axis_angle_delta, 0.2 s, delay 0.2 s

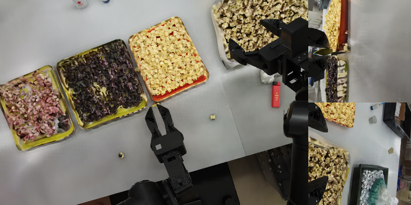R 480 -350 125, 78 19 -59, 24 -97 2, 92. L 341 -52 62, 82 7 -56, -9 100 -1, 15. Camera 284 -79 847, 10 3 -99, -28 -96 -6

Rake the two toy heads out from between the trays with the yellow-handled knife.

left position: 0.6 -0.6 0.1; rotation: -0.56 -0.83 0.01 0.2; gripper: 0.0
